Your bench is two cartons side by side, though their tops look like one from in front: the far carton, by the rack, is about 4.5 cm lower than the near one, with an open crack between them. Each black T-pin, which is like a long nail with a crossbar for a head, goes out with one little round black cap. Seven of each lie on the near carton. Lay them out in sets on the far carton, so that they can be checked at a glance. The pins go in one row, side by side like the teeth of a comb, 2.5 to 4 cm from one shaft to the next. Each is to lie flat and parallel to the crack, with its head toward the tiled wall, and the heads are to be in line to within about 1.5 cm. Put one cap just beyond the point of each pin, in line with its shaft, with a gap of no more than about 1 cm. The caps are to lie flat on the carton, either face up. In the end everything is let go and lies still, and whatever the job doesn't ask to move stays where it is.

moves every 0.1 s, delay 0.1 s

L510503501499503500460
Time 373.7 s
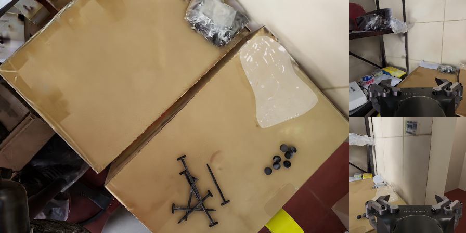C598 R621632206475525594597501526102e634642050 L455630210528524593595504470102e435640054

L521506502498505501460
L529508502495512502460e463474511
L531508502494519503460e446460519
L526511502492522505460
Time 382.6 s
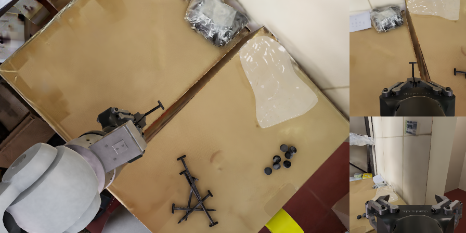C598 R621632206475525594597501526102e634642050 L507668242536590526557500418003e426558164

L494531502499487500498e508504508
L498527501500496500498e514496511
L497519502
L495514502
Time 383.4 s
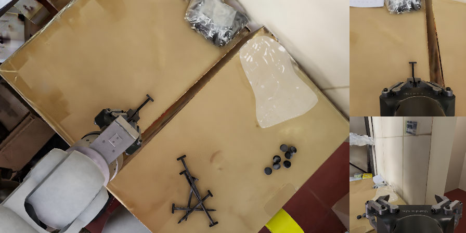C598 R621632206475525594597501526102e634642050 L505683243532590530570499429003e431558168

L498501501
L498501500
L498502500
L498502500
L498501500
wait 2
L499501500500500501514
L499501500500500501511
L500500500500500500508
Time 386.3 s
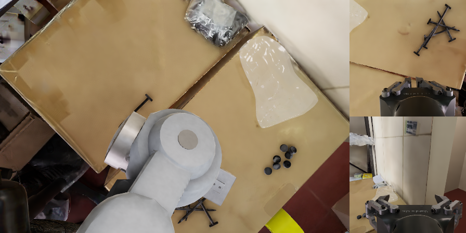C598 R621632206475525594597501526102e634642050 L516662229505600496445500417012e467535173

L520500481506534506500
L518498484506529504500
L516499485505524503500e494501499
L513499487504516502500e487507503
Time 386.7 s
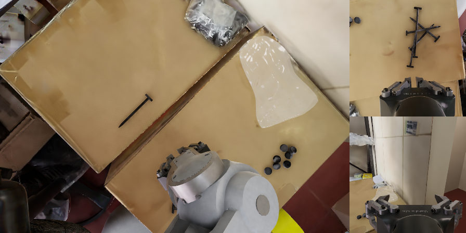C598 R621632206475525594597501526102e634642050 L522663223496600505414499449012e472532171

L515501485502509500500
L508499492501504500500
L504498498e497502501
L502497503e496502501
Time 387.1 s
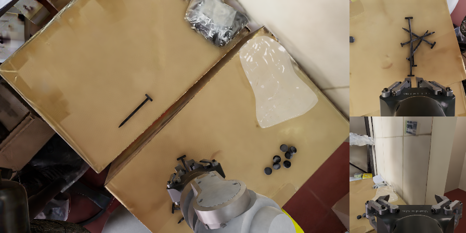C598 R621632206475525594597501526102e634642050 L526663218495600507409499459012e469534172

L502498502
L501498502
L501498502
L501498502
L501498502
L501499502
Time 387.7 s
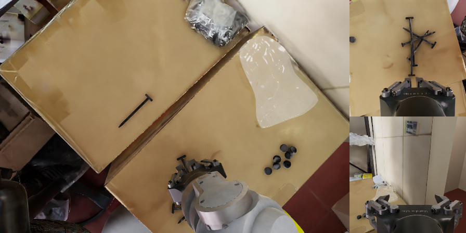C598 R621632206475525594597501526102e634642050 L526663218496600508409499459012e468534172

hold
hold
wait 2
L503506495
L505511490
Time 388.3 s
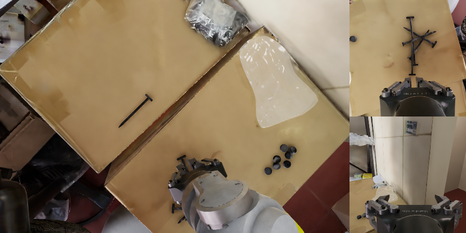C598 R621632206475525594597501526102e634642050 L526663219496600508409500459012e468535173

L504515489e494515508
L502515493e491518510
L500512496
L500509498
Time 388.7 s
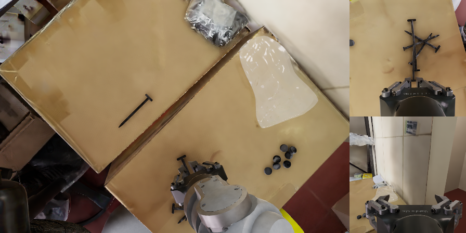C598 R621632206475525594597501526102e634642050 L528668217496600508409500459012e467539175

L500507499
L499506499e491513505
L499505500e489514505
L500504498
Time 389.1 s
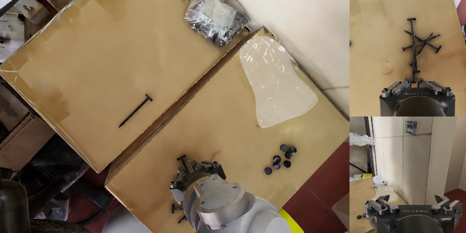C598 R621632206475525594597501526102e634642050 L528670217496600508409500459012e466542176

L500502499
L499502500
L499502499e493508503
Le492510503
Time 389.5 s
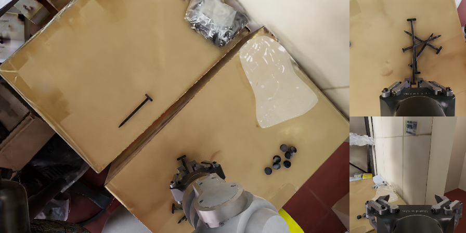C598 R621632206475525594597501526102e634642050 L528671217496600508409500459012e464544177

L500501498499500500487
L500501498499500500487
L500501500500500500493
hold
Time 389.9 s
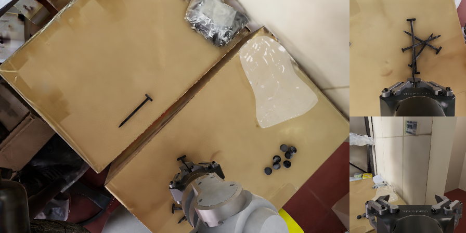C598 R621632206475525594597501526102e634642050 L528671216496600508409500459003e463546178

hold
hold
L500497499
L500493499
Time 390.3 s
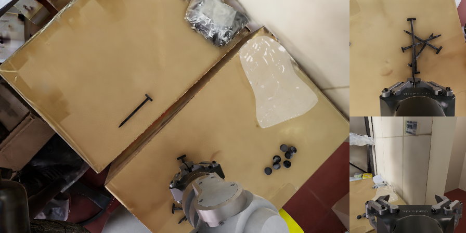C598 R621632206475525594597501526102e634642050 L528671216496600508409500459003e462546178

L500485500
L500477501
L500476501
L500478501e491496495
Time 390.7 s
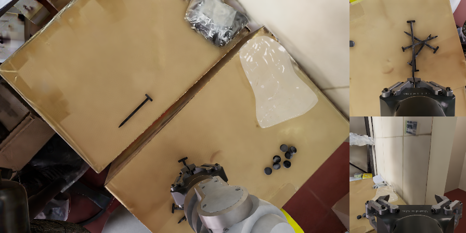C598 R621632206475525594597501526102e634642050 L527665216496600508409500459003e461544176

L500487500e492501498
L501495501
hold
hold
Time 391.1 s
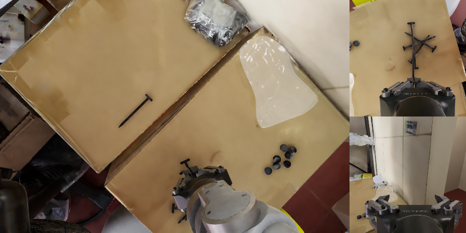C598 R621632206475525594597501526102e634642050 L528661216496600508409500459003e459543175

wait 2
L493500509501504500498
L487500517502507501498
L481501525503515501498
L480502530505524501498
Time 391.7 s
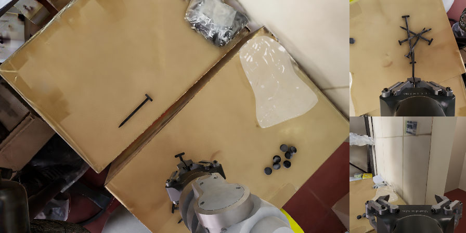C598 R621632206475525594597501526102e634642050 L524661221496599510405499468003e457544175

L475502534507529501498
L474502535507532500498
L473504534507532499498
L473507534507532498498
